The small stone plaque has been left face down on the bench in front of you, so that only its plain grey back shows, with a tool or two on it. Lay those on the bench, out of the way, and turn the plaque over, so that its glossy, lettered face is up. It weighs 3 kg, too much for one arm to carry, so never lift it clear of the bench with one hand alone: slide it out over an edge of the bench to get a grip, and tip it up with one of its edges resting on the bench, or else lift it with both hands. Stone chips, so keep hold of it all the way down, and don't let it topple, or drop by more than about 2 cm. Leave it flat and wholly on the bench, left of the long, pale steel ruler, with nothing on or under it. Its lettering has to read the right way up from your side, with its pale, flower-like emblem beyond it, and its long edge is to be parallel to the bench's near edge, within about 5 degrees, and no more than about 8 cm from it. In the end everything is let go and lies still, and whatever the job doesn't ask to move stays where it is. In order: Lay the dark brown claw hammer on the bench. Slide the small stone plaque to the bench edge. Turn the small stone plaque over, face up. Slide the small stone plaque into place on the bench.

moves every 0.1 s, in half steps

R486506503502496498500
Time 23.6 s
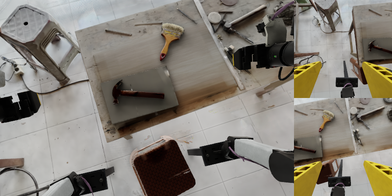C573 R579628324491589545598501518095 L404627287490589545597499523094

R472514506502490496500
R430538506502474492495
R392550504502462492495
R364564500502452492493
R358566502502450492495
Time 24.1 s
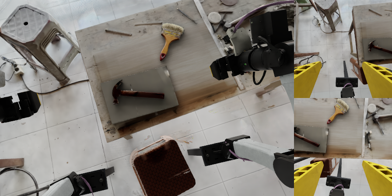C573 R560639322485592537590498543087 L404627287490589545597499523094

R356568502502448492493
R354572504500448492495
R352580502498446492493
R352582500496444492500
R352582496495442490494
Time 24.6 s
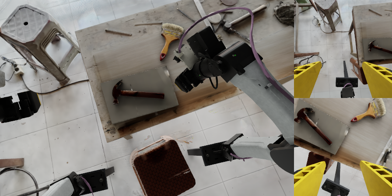C573 R531656319480595523568496573077 L404627287490589545597499523094

R351580492495440490500
R351578490495438490493
R349570492496436494495
R351566490494436494493
R353570486492436494500
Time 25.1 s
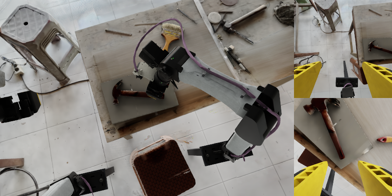C573 R503675317484598509534497594067 L404627287490589545597499523094

R369564483492444494495
R385558482490452495500
R419538484492466496500
R445524489494476498500
R475510485494486498500
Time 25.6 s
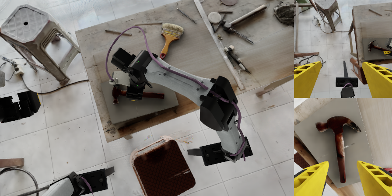C573 R484685317484599503511499599064 L404627287490589545597499523094

R489504487496490498500
R495502484494494496500
R497504484494494496500
R497504484494494496500
R497506484494494498500
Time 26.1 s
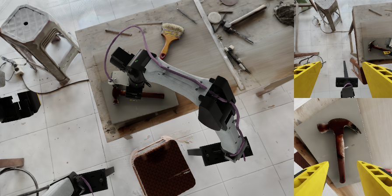C573 R483684317484599502510499600064 L404627287490589545597499523094

R497506486496496498500
R497504490
R500502496
hold
hold
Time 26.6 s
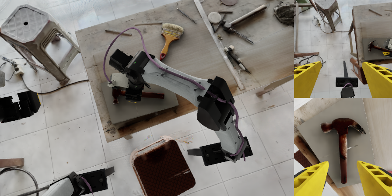C573 R483685315485599500508501600064 L404627287490589545597499523094

hold
R492512506502500502500
R484522509502500504500
R480544509502500504493
R478562507502500504493
R484566503502500502492
R488562499
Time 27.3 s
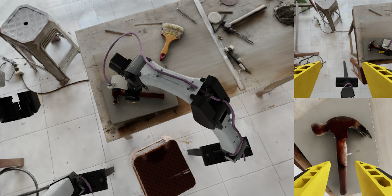C573 R481694316485599500508501600055 L404627287490589545597499523094

R492544498500502502500
R494530498500502502500
R496516500502502502483
R498512498500502500483
R500512498500502500466
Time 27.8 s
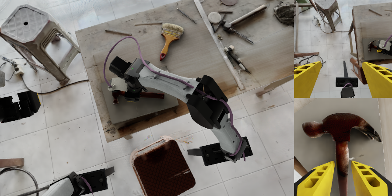C573 R480697316485599500507501600032 L404627287490589545597499523094

R500510498500502500475
R500508498500502500487
R500510498500502500488
R500508498500502500488
R500508498500502500488
R500508498
R500508498
R500508498
R500508498
R500508498
R500508498
R500508498
R500508498
R506496496500502496490
R512482491498502494490
R528452504498510496490
R543420518500516500490
R581418544502530502490
R612418564506544506490
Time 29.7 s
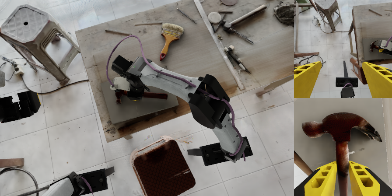C573 R487696316489599497513504599025 L404627287490589545597499523094

R639426582509552510490
R639430590513554511490
R625434589517550515490
R615440586519546515490
R615444584519546513490
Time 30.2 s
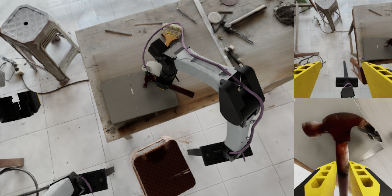C573 R518694328492600499546505589025 L404627287490589545597499523094

R617446584519546513490
R621446585519546511490
R627448587519546509490
R627448585519546509490
R627450583518546507490
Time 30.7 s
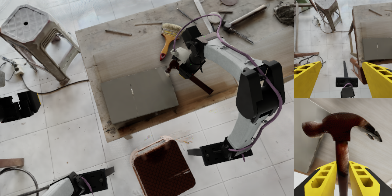C573 R545694341492600502571505570025 L404627287490589545597499523094

R629450585520544507490
R629450589522544505490
R613470592524540505490
R599490595526536503490
R558518573522524503490
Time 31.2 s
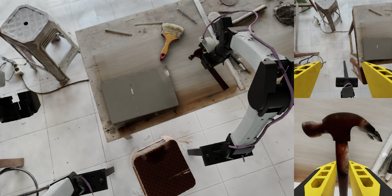C573 R570696352493599508588503548025 L404627287490589545597499523094

R527534551518512501490
R504522534516504503490
R499512522512502503490
R499504520510502501490
R501504516508502502490
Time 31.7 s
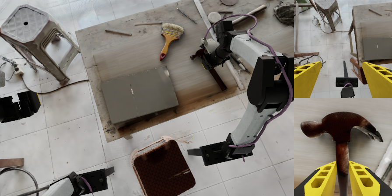C573 R572701354493599510589502545025 L404627287490589545597499523094

R501504514506502502490
R501504514506502502490
R501504514506502502490
R501504514506502502490
R501504514506502502490
R501504514506502502490
R501504514506502502490
R501504514506502502490
R501504510506502502528 L500500502
R500504508504502502528 L498498502500502502500
R502488498500502500521 L509510514498514504500
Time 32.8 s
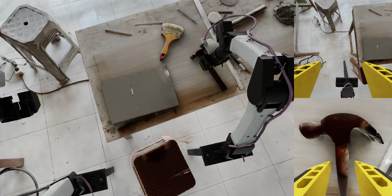C573 R572702355493599511589501545052 L404627287490589545597499522094

R503468488494502500500 L517522525496524508500
R499426486494512500500 L545558550489550511500
R491382490498522502500 L566590570481570513500
R459376474505564512511 L583614584473586516500
R425386448509604518511 L589622587473592516500
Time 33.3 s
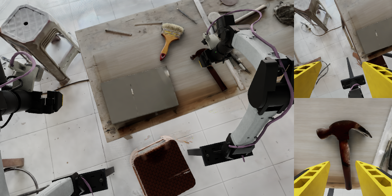C573 R568692353492599511595504531060 L417642297502594534599503485094

R397424408503626524513 L589622583473594516500
R386464386498636528508 L589622579473596516500
R389488380494642528512 L588622573471596514500
R392492388497646526508 L588620571471598514500
R390488396502648528512 L588612571471598512500
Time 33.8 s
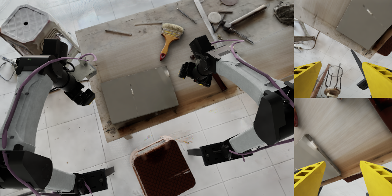C573 R544689327489599511592514463079 L437669311509599506572498430094

R386484396504650528508 L586608569470598510500
R384492398504638528511 L584610563468590508500
R382502400504628528507 L579614552466584508500
R418514434505586520500 L553592525470554504500
R456522472509548510500 L528566500476528499500
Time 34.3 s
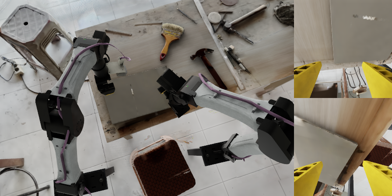C573 R521692305486598515557520420091 L455692327504599488530487406094

R495516510508528504500 L503532478480510499500
R511512523508518498500 L493512480486502499500
R513506519508512496500 L495506484488502499500
R513500515508508496500 L495508484488500499500
R513496515508508496500 L495508482488500499500
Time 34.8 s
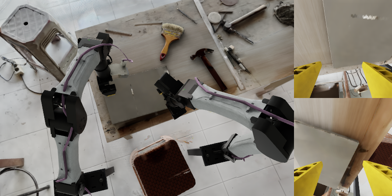C573 R520695306486598516550521416091 L455694327504599486528485405094

R515494515508506496500 L495508480488500499500
R515494513506506496500 L495508480488500499500
R515494513506506496500 L495508480488500499500
R513496511506506496500 L495508482490500499500
R511496509504504498500 L497504488492500498500
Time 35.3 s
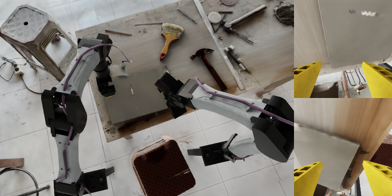C573 R521695307488597519549522416091 L454695325504598482528482406094

R506496504 L500502492
R504496502 L502500496
R502496500
R500496498
R500496498
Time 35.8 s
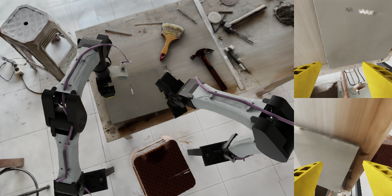C573 R522695307489597519548522415091 L454695324504598480528480406094

R498496498
R498496498
hold
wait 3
R494510508500498502500 L502508502498500500500
R491522519502498502500 L502516502496500498500
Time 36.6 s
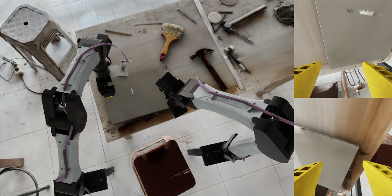C573 R522694308488597520548523415091 L455695325504598480528480406094

R491528521 L504522498
R493534518 L504524492494500498500
R495534514 L503518486
R493528514498496498500 L503518480494500498500
R491520517500496500500 L504512462486500499500
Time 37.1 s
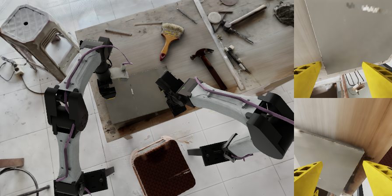C573 R522698310488597520548523415091 L455699323505597476528476407094

R489514517 L507500452482500499500
R485506519502498504500 L509492441476498497500
R483504519504496504500 L510488429470498498500
R483502519504494504500 L512488419468492498500
R483502519504490504500 L513488407466486498500
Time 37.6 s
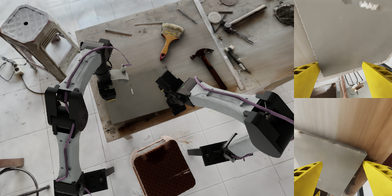C573 R522699311488597521548524416091 L455700321506596474528474408094

R489502517504484504500 L518490393468476498500
R493502516502478504500 L522490385472466498500
R497502516502474504500 L527490368472456500500
R499502518504470504500 L532490356472450500500
R497500524506468506500 L538490352472446500500
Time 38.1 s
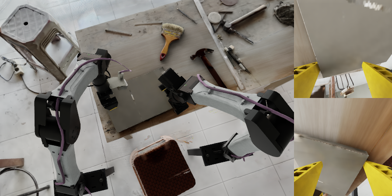C573 R524699311487598517557522421092 L455701309510597476546474415094

R493496526506466508500 L544490349474446497500
R486492531509466510500 L548490355474444497500
R480490535511466511500 L550490361476444495500
R468486540513462513500 L553490371480444495500
R458484544515458517500 L557490379482444493500
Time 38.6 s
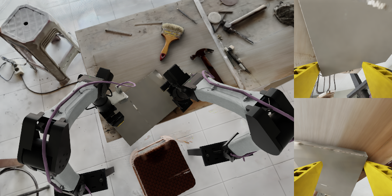C573 R526700312484598513570520431092 L460700290515596478569474433094

R443480549515452519500 L558490389484444493500
R429476554517446523500 L559490401487444491500
R415474559517444525500 L557488415491444490500
R403472561520442529500 L556488425495444490500
R393472560520442529500 L554486435497446488500
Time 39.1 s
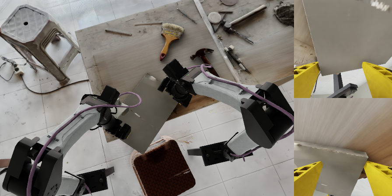C573 R524700314482598506585519451092 L466700276518597483587476456094

R385470558520442531500 L551486441499446488500
R381470553518448533500 L547486449501454488500
R378470547516452533500 L544486456501460488500
R388472538514462533500 L536488468501472488500
R395472530514470531500 L531490474501480488500
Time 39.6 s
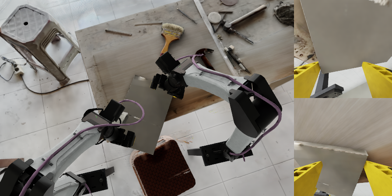C573 R516700320479598503593521471092 L469700267520597488595478476094

R411476525512478529500 L525490485501488488500
R421478522512484527500 L521492489503496488500
R445488519509488518500 L514494495506498494500
R467496516506490508500 L506496502508498498500
R479502513506492502500 L500498500506498500500
